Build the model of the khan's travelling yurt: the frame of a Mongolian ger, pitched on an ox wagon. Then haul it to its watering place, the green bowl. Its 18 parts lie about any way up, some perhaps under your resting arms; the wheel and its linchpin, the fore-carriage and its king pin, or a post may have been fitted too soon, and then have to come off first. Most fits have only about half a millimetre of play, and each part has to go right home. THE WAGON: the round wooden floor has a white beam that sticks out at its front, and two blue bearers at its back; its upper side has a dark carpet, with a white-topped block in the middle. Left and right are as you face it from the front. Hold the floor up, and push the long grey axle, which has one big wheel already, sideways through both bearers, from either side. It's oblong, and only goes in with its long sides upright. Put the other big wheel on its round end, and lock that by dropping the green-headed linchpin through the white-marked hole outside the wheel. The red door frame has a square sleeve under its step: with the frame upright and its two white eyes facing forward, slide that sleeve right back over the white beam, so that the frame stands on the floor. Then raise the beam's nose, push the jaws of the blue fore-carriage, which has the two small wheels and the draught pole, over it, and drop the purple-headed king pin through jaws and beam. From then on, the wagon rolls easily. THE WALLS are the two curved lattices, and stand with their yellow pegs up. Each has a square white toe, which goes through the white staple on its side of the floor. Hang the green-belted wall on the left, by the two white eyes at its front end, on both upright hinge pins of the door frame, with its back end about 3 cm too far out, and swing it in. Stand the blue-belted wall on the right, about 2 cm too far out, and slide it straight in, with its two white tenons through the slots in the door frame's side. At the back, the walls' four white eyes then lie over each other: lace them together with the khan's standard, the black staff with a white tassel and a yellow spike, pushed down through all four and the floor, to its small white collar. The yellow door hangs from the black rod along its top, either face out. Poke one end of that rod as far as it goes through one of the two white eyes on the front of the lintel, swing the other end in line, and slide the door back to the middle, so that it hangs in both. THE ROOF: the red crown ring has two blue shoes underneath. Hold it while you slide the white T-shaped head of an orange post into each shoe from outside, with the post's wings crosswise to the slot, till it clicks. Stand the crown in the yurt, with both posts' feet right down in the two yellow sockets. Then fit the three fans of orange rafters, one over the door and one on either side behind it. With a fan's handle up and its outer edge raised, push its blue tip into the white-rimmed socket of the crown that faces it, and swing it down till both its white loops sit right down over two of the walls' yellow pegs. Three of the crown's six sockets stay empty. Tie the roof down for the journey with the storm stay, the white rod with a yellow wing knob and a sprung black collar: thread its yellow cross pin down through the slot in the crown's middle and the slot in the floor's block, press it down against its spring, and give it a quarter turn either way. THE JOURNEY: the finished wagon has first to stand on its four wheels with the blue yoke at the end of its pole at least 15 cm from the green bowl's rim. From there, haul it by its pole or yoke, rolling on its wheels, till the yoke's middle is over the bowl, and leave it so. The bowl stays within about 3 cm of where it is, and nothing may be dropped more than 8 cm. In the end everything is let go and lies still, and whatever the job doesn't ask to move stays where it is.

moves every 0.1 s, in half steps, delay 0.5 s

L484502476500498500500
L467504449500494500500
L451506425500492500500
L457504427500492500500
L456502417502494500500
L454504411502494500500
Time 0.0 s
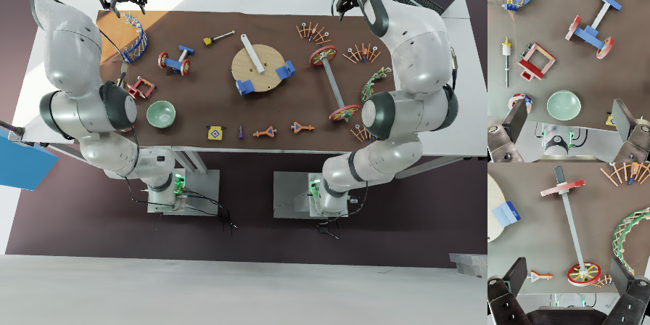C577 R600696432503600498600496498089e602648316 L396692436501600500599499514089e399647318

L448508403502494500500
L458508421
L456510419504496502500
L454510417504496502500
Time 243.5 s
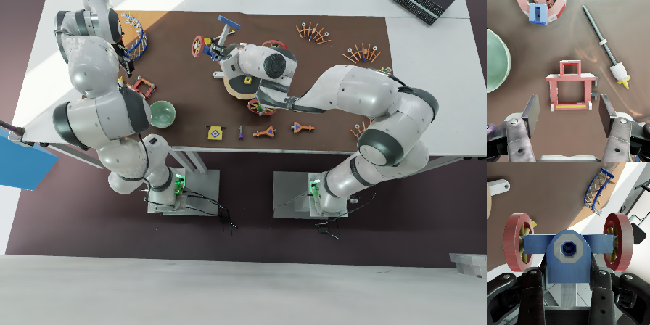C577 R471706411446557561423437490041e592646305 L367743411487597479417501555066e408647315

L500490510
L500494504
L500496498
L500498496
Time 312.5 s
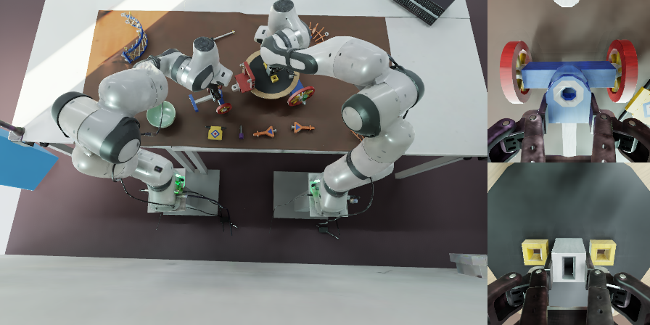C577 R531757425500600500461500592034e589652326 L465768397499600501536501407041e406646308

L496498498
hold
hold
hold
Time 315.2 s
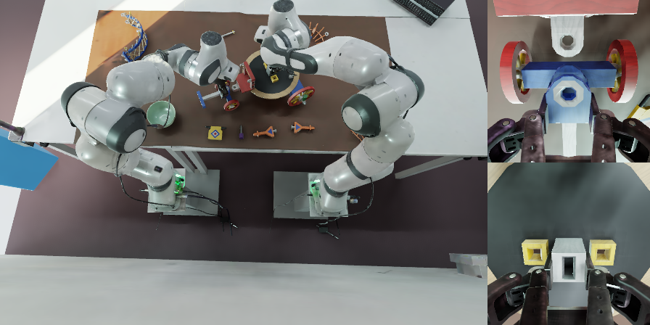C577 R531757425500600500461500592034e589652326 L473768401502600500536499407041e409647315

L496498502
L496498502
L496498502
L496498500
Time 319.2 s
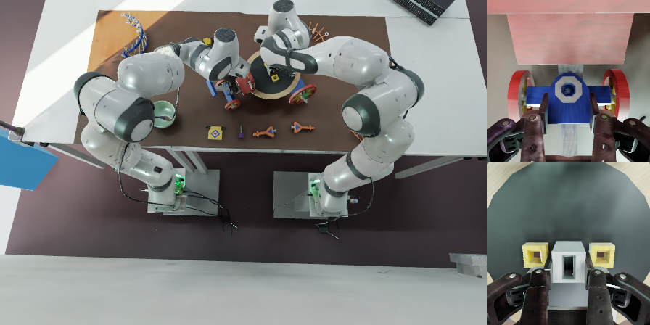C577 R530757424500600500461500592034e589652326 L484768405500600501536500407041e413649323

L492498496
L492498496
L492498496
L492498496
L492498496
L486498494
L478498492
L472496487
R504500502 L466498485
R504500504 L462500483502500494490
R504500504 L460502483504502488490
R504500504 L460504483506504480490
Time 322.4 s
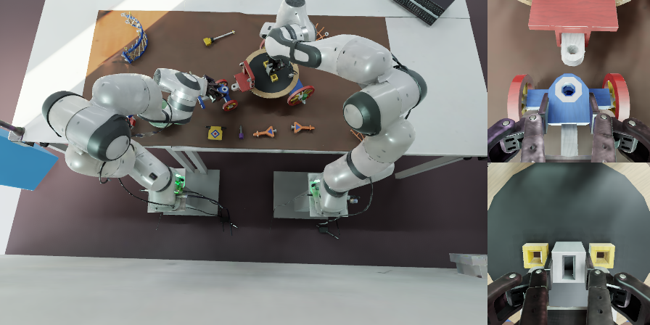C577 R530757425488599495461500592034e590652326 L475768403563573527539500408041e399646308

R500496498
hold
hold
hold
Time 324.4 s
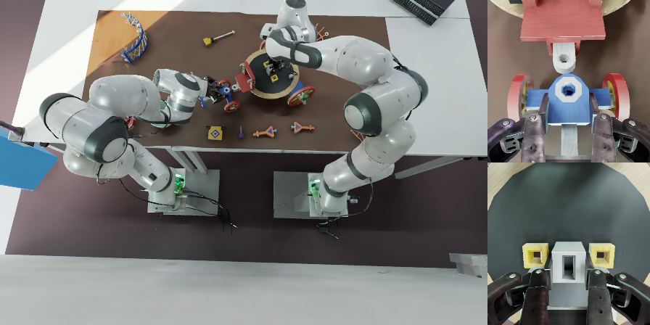C577 R530757424488599495461499592034e590652326 L477766401566571525535500406041e398646307

L502510508
L498508506
L496504504
L496498502
L496496500
L496496500
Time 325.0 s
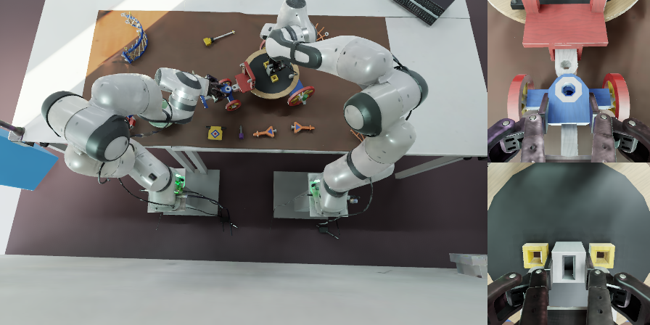C577 R530757424488599495461499592034e590652326 L479766402566571525536500407041e400646309

L496496498
L496496498
L498496498
L498496498
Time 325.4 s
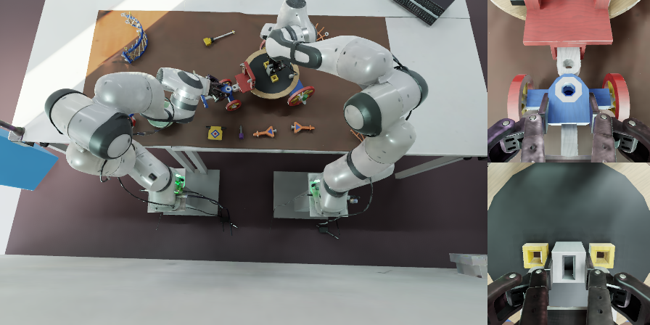C577 R530757424488599495461499592034e590652326 L479767403565571525536500407041e401646310

L500496496
L500496496
L500494496
L500494496
L500494496
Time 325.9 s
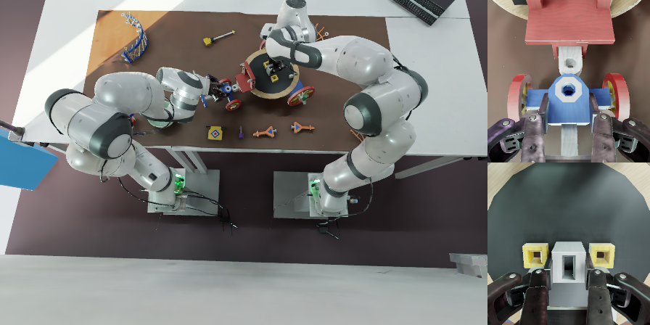C577 R530757424488599495461499592034e590652326 L478767403565572526536500407041e401646310

L500496496
L500498496
L498500496
L498502496
L498502496
L498502496
L498502496
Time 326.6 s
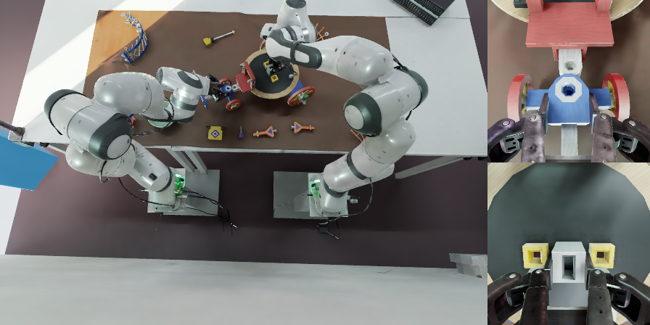C577 R530757424488599495461499592034e590652326 L479766403565571526537500407041e400646309

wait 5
L502500500
L504500500
L506500502
L508500502
L508500504
L510500506
L512500508
L514500510
L512500510
L512500512
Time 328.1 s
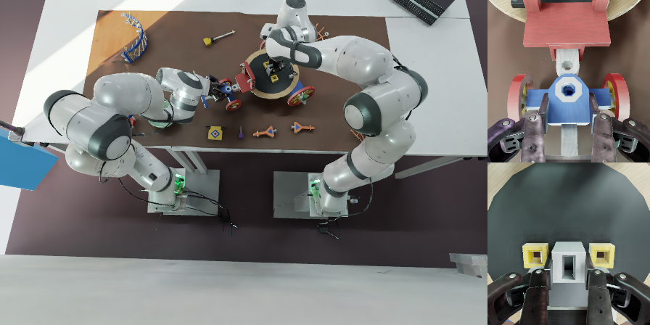C577 R530757424488599495461499592034e590652326 L479766402565571525536500407041e400646309

L510500512
L510500512
L510500512
L510500512
L510500512
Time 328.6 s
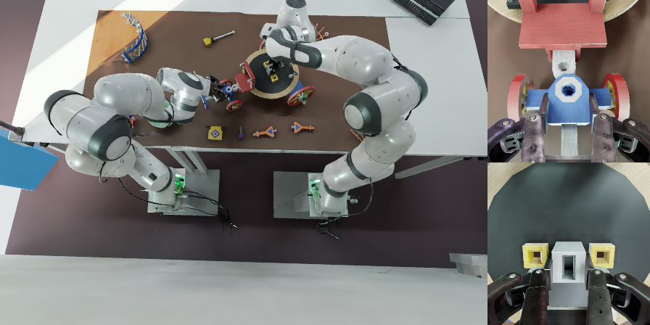C577 R530757425488599495461500592034e590652326 L480766402566571525536500407041e400646309

L508504510
L506506508
L504508506
L504508504
L502508502
L500506500
hold
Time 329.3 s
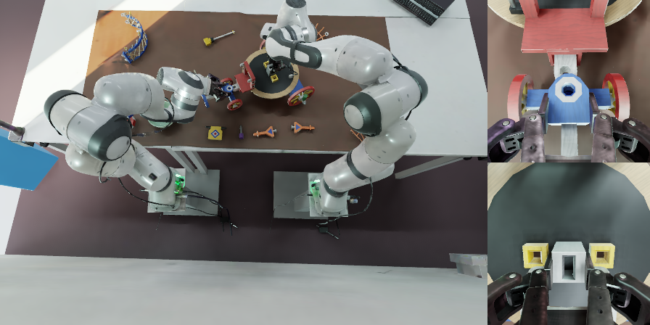C577 R530757425488599495461500592034e590652326 L480765403566571526536500407041e401646309

hold
hold
hold
hold
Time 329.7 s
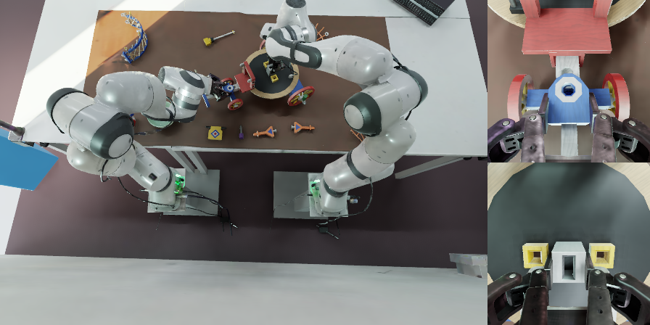C577 R530757424488599495461500592034e590652326 L481766403565571525536500407041e402646310

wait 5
L502498502
L506498504
L510498506
L516498508
L518498510
L520500512
L522502512
L524502514
L526504515
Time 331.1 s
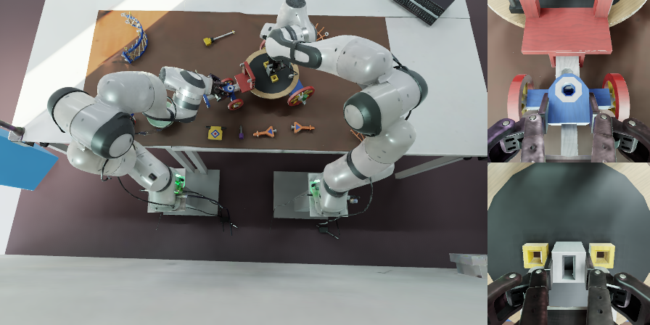C577 R530757424488599495461500592034e590652326 L482766403565571525537500407041e402646311

L526504515
L520506512
L516506510
L510506508
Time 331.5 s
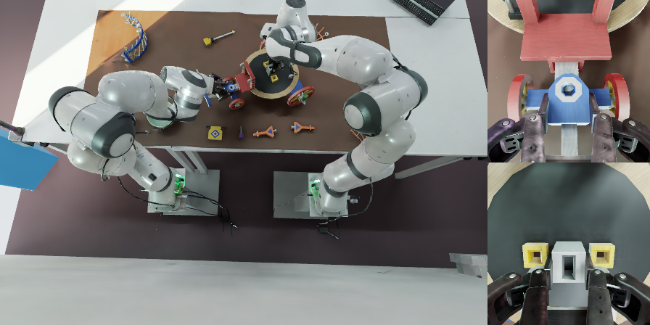C577 R530757425488599495461500592034e590652326 L484766404566571526536500407041e403646312

L508504506
L508504504
L508504504
L506504504
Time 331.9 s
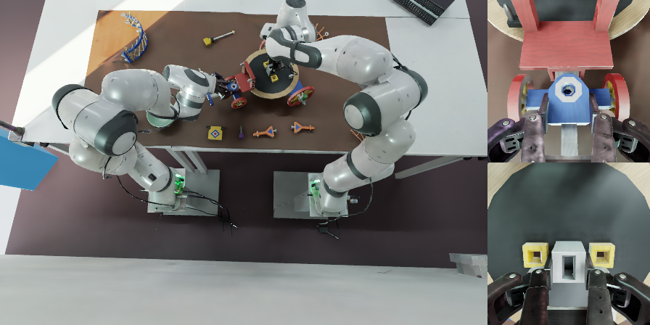C577 R530757425488599495461500592034e590652326 L486766405566571526536500407041e404647313

L506504504
L506502502
L504500502
hold
hold
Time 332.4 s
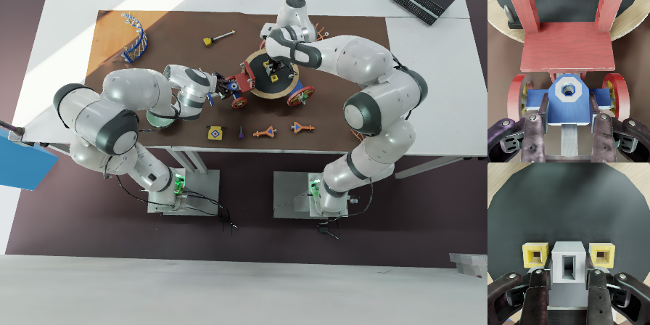C577 R530757425488599495461500592034e590652326 L486766405565571526536500407041e405647313

L502496500
L502496500
L502496500
L502496500
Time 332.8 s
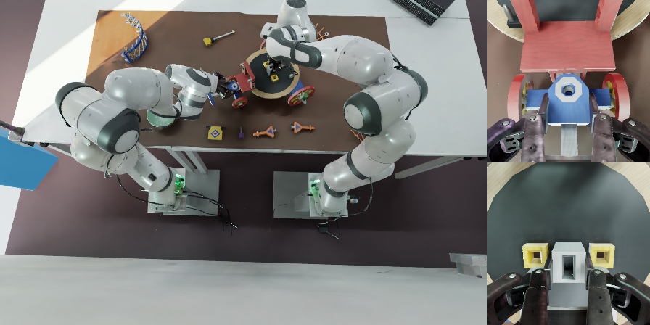C577 R530757425488599495461500592034e590652326 L486767406565572526536500407041e405647314

L502496500
L502496500
L502496500
R498506498 L502500500
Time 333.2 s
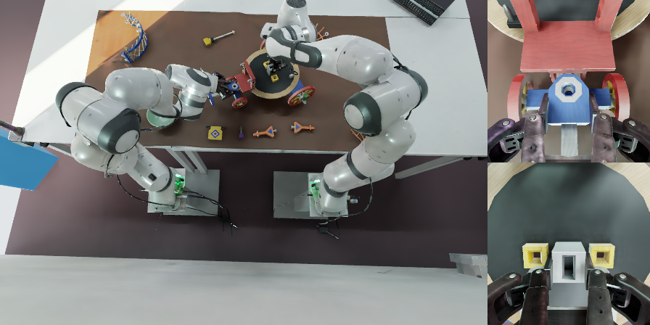C577 R530757425488599495461500592034e590652326 L486767406565572526536500407041e405647314

R498510498 L504504502
R498514498 L504508502
R500520500 L504512502
R498520500 L506514502
R498518500 L506516504
R498514500 L504514504504504502490
R498512502 L504510506504504502490
R496510502 L502508506504506502490
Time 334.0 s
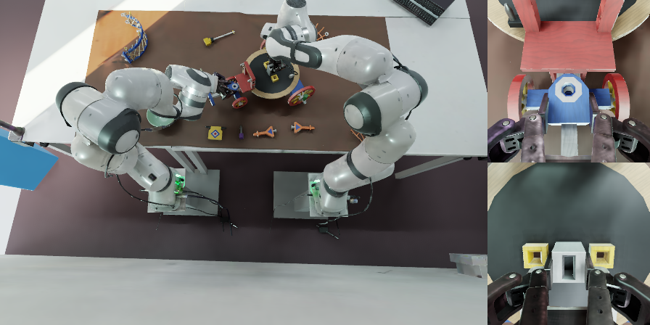C577 R530757425488599495461500592034e590652326 L486767405565571526538499407041e406647314

R496510502 L502506506504506502490
R496510502 L502504504504504502490
R496508500 L502504504504504502490
R496506500 L502502502504504502490
